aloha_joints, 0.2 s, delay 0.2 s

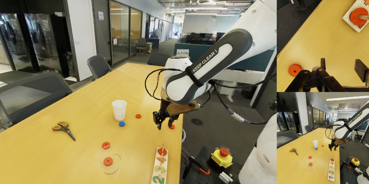R joints -9 -18 2 -162 -1 147 20, 371 -44 89, 4 -1 -100, 44 90 1, 53. Camera 118 447 532, 60 -67 -44, -73 -68 4
[-0.154, -0.310, 0.040, -2.828, -0.013, 2.568, 0.340, 0.63]

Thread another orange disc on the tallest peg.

[-0.259, -0.139, -0.115, -2.671, -0.041, 2.551, 0.084, 0.64]
